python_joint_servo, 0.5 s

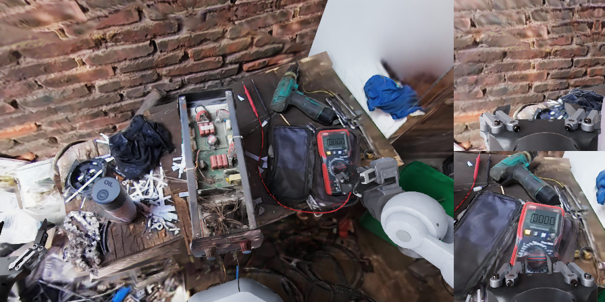R joints -157 24 109 139 101 -34 36, 354 -425 57, 63 -18 -76, -8 -98 17, 33. L joints 99 -61 -73 -135 -41 34 21, 425 340 158, 94 -23 -24, -24 -97 -1, 90. Camera 171 -37 772, 41 -13 -90, -31 -95 0
right.servo_j([-2.739, 0.422, 1.907, 2.427, 1.756, -0.600, 0.627])
right.gripper.move(0.033)
left.servo_j([1.723, -1.073, -1.280, -2.349, -0.717, 0.585, 0.361])
left.gripper.move(0.090)

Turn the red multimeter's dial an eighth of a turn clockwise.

right.servo_j([-2.631, 0.219, 1.760, 2.494, 2.059, -0.168, 1.177])
right.gripper.move(0.022)
